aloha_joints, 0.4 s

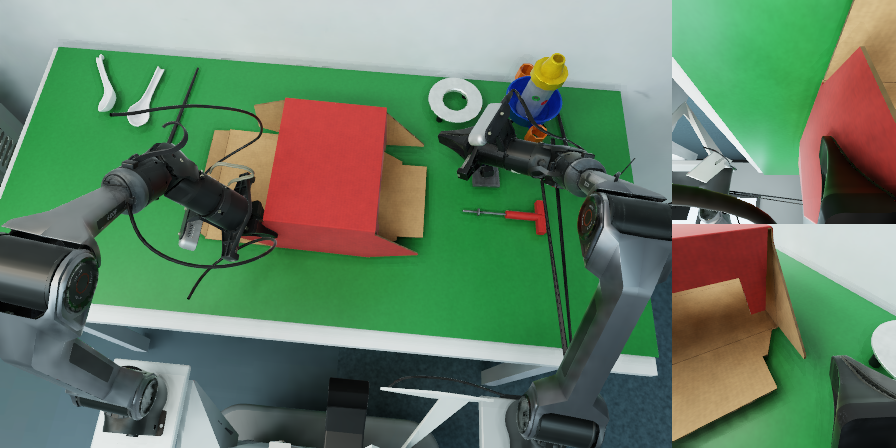R joints -6 130 -75 -89 -58 44, 486 -177 53, 45 79 -41, 87 -49 2, 0. L joints -8 98 -51 -47 54 -65, 268 130 76, -4 -59 -80, 100 -5 -1, 3. Camera -30 1 861, 38 2 -93, 7 -100 0
[-0.131, 1.714, -0.892, -0.825, 0.944, -1.141, 0.03, -0.106, 2.269, -1.311, -1.551, -1.007, 0.762, 0.00]

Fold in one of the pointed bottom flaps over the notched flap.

[-0.130, 1.719, -0.890, -0.823, 0.946, -1.140, 0.00, -0.094, 2.317, -1.381, -1.546, -1.041, 0.785, 0.00]
